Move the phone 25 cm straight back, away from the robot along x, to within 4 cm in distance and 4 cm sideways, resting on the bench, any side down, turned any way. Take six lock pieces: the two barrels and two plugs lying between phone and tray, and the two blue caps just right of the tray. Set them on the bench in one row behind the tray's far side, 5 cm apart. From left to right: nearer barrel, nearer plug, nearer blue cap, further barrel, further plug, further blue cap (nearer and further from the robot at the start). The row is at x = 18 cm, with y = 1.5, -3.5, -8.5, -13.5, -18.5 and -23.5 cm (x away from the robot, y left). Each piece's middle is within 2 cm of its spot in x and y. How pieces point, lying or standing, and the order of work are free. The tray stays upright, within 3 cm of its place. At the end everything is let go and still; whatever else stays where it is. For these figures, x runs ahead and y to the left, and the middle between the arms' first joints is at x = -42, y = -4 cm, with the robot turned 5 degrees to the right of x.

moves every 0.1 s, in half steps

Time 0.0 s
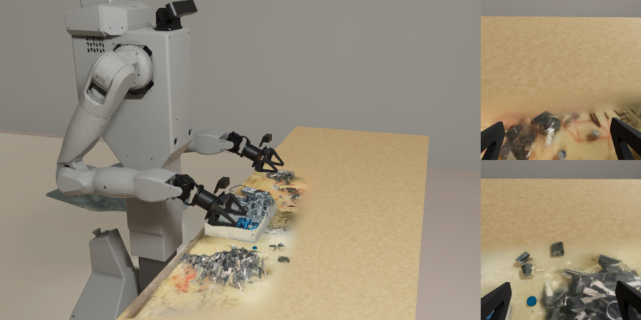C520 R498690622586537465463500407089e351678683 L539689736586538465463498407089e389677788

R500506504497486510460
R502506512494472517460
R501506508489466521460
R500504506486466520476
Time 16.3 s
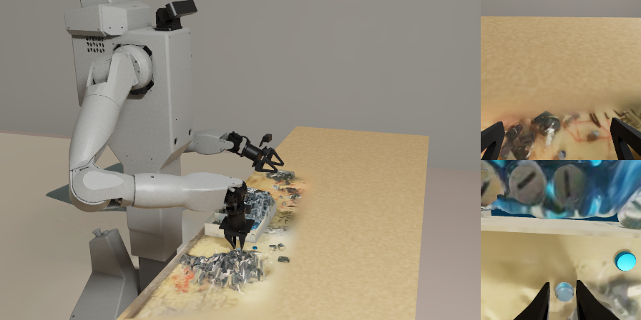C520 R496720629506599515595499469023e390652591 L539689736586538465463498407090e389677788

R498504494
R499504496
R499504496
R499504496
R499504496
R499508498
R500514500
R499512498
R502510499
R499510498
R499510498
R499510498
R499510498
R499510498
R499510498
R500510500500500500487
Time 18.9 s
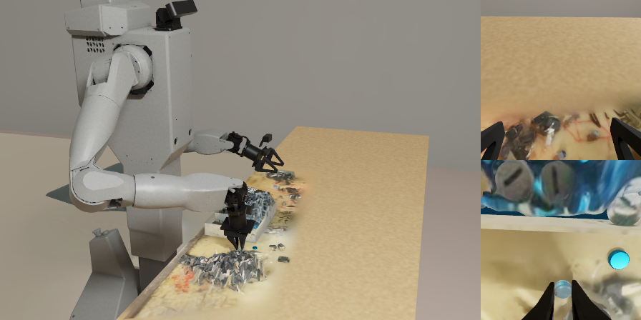C520 R497720628507599515595498468015e390652591 L539689736586538465463498407090e389677788

R505456519
R517432521
R531418525
R551426528502498495490
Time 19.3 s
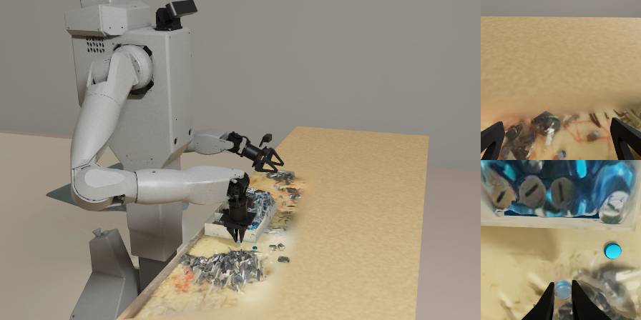C520 R497711629504599513595501467015e393651589 L539689736586538465463498407090e389677788

R566442527502498495490
R579462534507498495490
R581478544509498496490
R577490552507498497490
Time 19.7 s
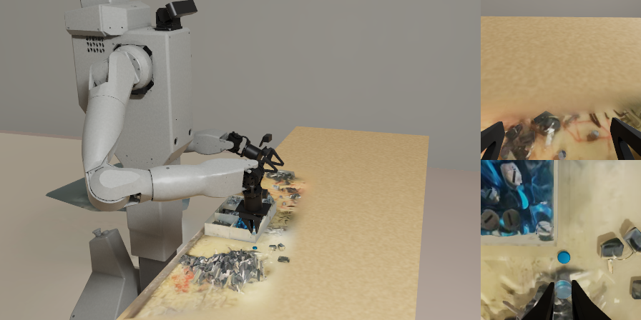C520 R510706631505599514594500466015e405652592 L539689736586538465463498407090e389677788

R576492559507498495490
R573490564509500495490
R569492570509500496490
R565494571507500497490
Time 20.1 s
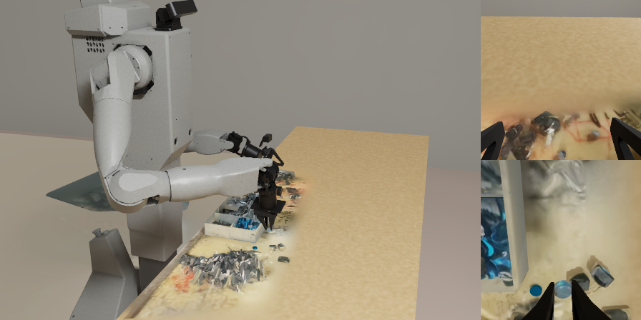C520 R523707639507599516593499464015e416657598 L539689736586538465463498407090e389677788

R566494573507498497490
R566492573507498495490
R565492571507500495490
R564492574507500497490
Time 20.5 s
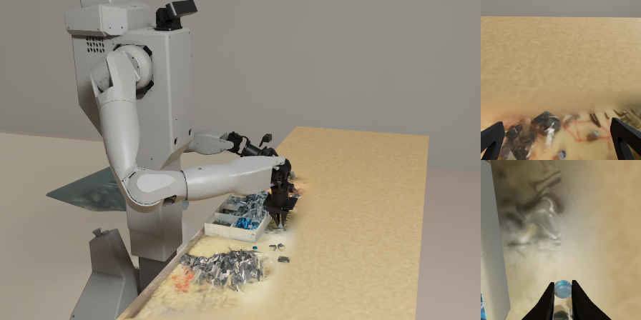C520 R534708649507598518593500462015e427660606 L539689736586538465463498407090e389677788

R564494574507498497490
R566494573509498496490
R566492573509498495490
R564498574507498495490
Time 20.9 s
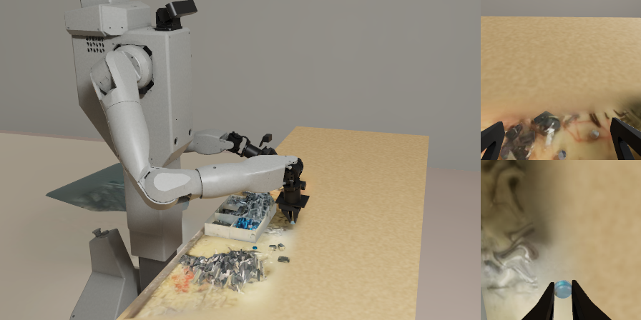C520 R545710658508598520592500461015e437661615 L539689736586538465463498407090e389677788

R560500574506498498490
R541496557506496498490
R530504546506496498490
R523516534
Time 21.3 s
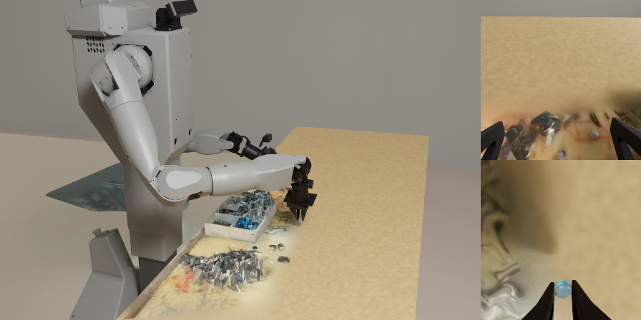C520 R552712665509597521592500460015e444662622 L539689736586538465463498407090e389677788

R523522532
R515514533
R509508535503494497490
R506508528503496497490
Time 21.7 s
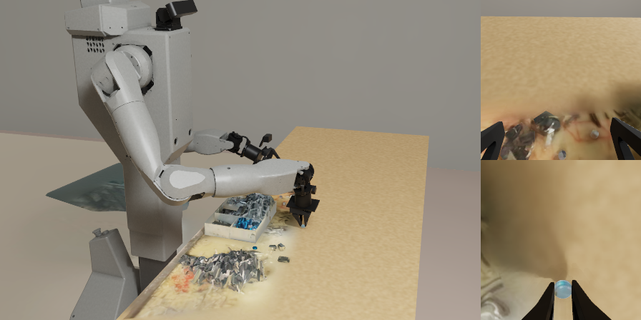C520 R555717665509598520592500460015e446663625 L539689736586538465463498407090e389677788

R505506524504496499490
R504506522504496499490
R504504522506496498490e498512522
R503506525506496498490e497514525
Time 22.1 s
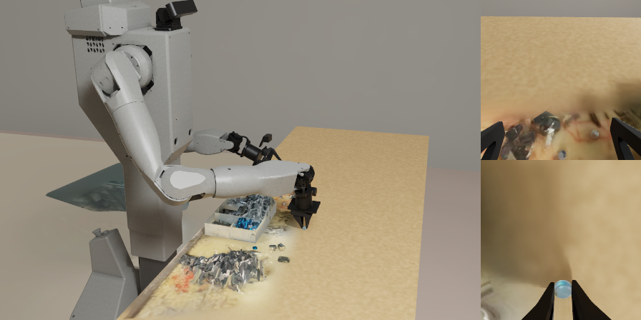C520 R556719665510598519592498460015e446663626 L539689736586538465463498407090e389677788

R499510530506496500490
R499500526504496499490
R498500524
R497500525
R497500525504496500490
R497498525504496500490
R497498527504496500490
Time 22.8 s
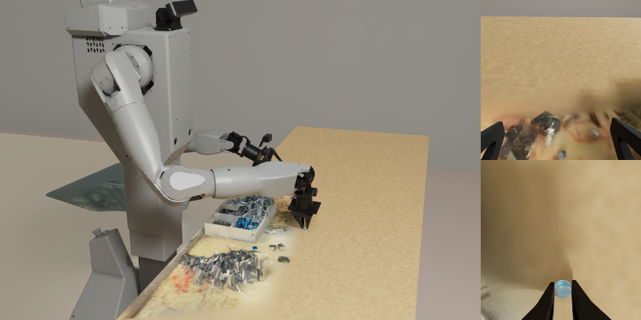C520 R556720665510597520592498460015e446664628 L539689736586538465463498407090e389677788

R497500520
R499500515
R498500507
hold
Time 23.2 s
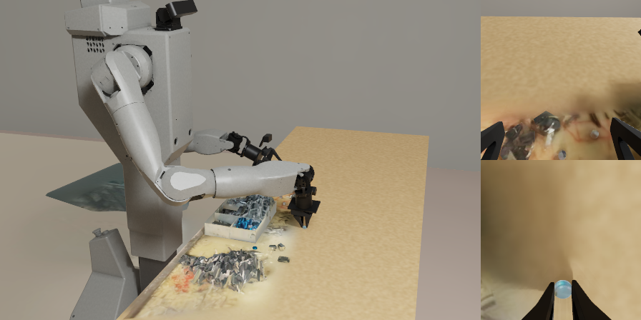C520 R556720668510597521592499462015e446665629 L539689736586538465463498407090e389677788

hold
hold
R500500500500500500519
R500500500500500500519
R500498500500500500517
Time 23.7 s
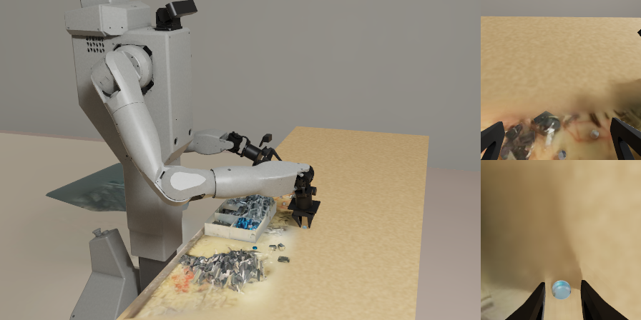C520 R556720668511597521592498462031e446665629 L539689736586538465463498407090e389677788

hold
hold
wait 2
R502472499
R502446499
